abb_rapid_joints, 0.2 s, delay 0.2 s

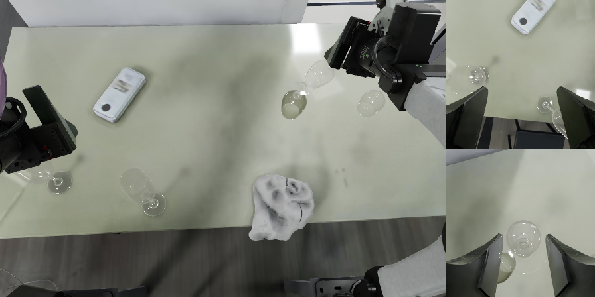R joints -3 102 74 -6 -9 14, 500 -298 149, 83 11 -55, -6 -96 -28, 53. L joints -12 60 67 -49 -11 -22, 279 267 248, 76 3 -65, 18 -97 16, 86. Camera 58 -5 718, 37 -3 -93, -4 -100 2
T_ROB_R: MoveAbsJ [-2.7,101.9,73.7,-5.8,-8.7,13.8], vmax, fine, tool0;
T_ROB_R: g_MoveTo 52.8;
T_ROB_L: MoveAbsJ [-12.5,59.9,66.9,-49.0,-10.8,-22.1], vmax, fine, tool0;
T_ROB_L: g_MoveTo 86.4;

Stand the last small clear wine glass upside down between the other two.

T_ROB_R: MoveAbsJ [0.0,94.2,67.3,-14.7,-0.1,-0.1], vmax, fine, tool0;
T_ROB_R: g_MoveTo 11.8;
T_ROB_L: MoveAbsJ [9.0,50.2,50.4,-42.1,-1.0,-0.1], vmax, fine, tool0;
T_ROB_L: g_MoveTo 86.8;
